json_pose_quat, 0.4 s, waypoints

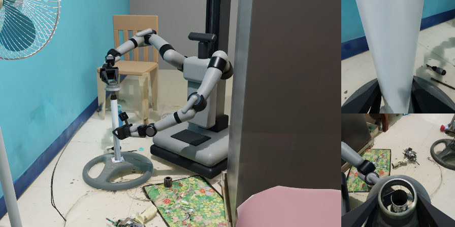R 427 -283 550, 39 79 -46, 90 -44 1, 46. L 435 -264 266, 5 -97 -25, -100 -5 0, 35. Camera 1560 1132 1021, -71 -62 -34, -66 75 0
{"right": {"position": [0.427, -0.283, 0.550], "rotation": [0.271, -0.726, -0.453, -0.441], "gripper": 0.046}, "left": {"position": [0.435, -0.264, 0.266], "rotation": [0.423, 0.571, -0.545, 0.444], "gripper": 0.035}}

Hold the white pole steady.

{"right": {"position": [0.427, -0.283, 0.530], "rotation": [0.270, -0.728, -0.449, -0.442], "gripper": 0.000}, "left": {"rotation": [0.424, 0.572, -0.545, 0.444], "gripper": 0.027}}
